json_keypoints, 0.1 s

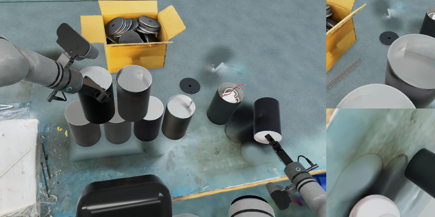R 269 -549 138, 89 -11 -45, 43 58 69, 37. L 414 7 314, 32 -49 -81, -83 -56 1, 7. Camera -19 -9 889, 52 -20 -83, -19 -97 12
{"right": {"points": [163.1, -536.2, 192.3, 257.2, -565.5, 118.2, 281.4, -532.6, 157.7]}, "left": {"points": [375.4, 65.5, 411.5, 402.6, -0.7, 314.2, 424.9, 14.2, 314.0]}}

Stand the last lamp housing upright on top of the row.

{"right": {"points": [158.8, -542.0, 180.0, 256.0, -571.1, 109.7, 278.2, -536.0, 149.5]}, "left": {"points": [374.8, 66.4, 410.2, 404.7, 2.7, 312.5, 421.3, 13.9, 312.3]}}
